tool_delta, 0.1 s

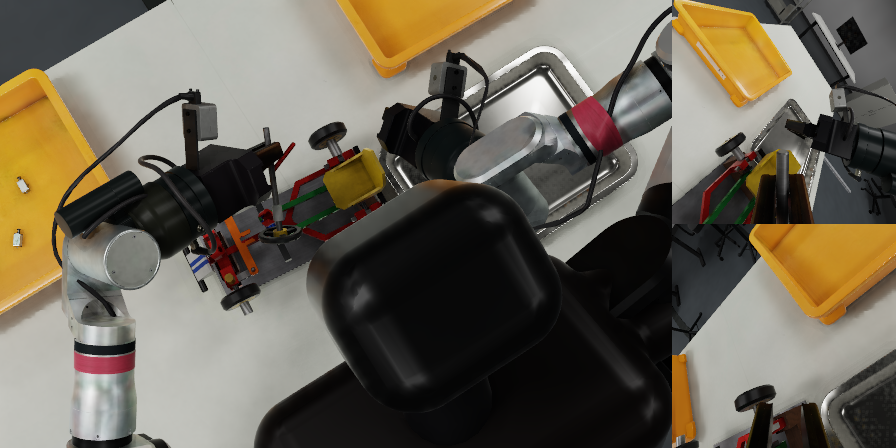R 88 1121 354, -43 70 57, 85 52 -1, 20. L -85 1023 279, 70 41 59, 65 -70 -29, 8. Camera 1285, 0 98 18, 100 0 0

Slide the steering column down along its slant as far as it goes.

R500499500500500500499 L501499493503494501492
